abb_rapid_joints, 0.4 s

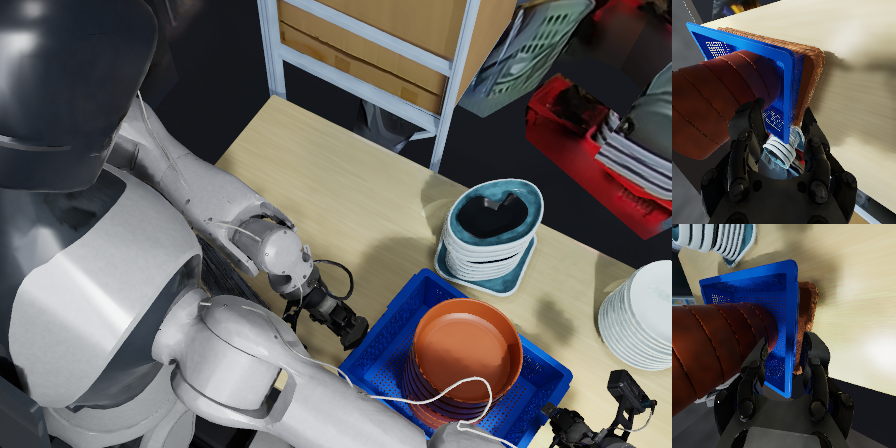R joints -50 -1 17 -43 48 -52 62, 264 -651 159, 42 45 -79, -11 -84 -54, 45. L joints 23 -100 7 -85 123 -48 -5, 209 -279 162, 1 -61 -79, 11 79 -61, 45. Camera -134 -463 1277, 41 25 -88, 52 -85 0
T_ROB_R: MoveAbsJ [-50.5,-1.4,17.0,-42.8,48.0,-52.4,62.1], vmax, fine, tool0;
T_ROB_R: g_MoveTo 45.5;
T_ROB_L: MoveAbsJ [22.9,-100.4,7.2,-84.8,122.6,-47.6,-5.1], vmax, fine, tool0;
T_ROB_L: g_MoveTo 45.3;

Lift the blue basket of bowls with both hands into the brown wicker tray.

T_ROB_R: MoveAbsJ [-50.6,-1.4,16.7,-42.0,47.6,-51.9,62.9], vmax, fine, tool0;
T_ROB_R: g_MoveTo 45.9;
T_ROB_L: MoveAbsJ [22.9,-100.5,7.5,-84.4,122.9,-48.1,-5.1], vmax, fine, tool0;
T_ROB_L: g_MoveTo 46.4;
